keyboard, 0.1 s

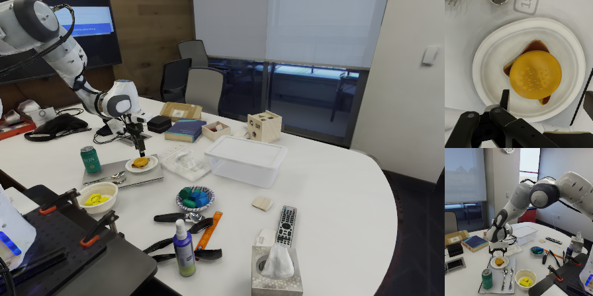R -411 574 1032, 0 100 2, -53 -2 85, 82. Camera 659, -1 48 88, 100 3 0

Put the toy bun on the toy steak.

> r11 x1
